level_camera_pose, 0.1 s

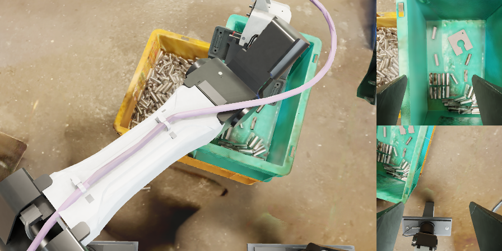R 283 396 167, -1 89 46, 100 1 1, 87. L 100 545 258, 22 71 67, 94 2 -33, 87. Camera 907, -1 96 27, 100 1 0
R571599292499589546600501501087 L525636315522571567594502467087

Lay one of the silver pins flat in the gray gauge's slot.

L529634317523567570595501468087
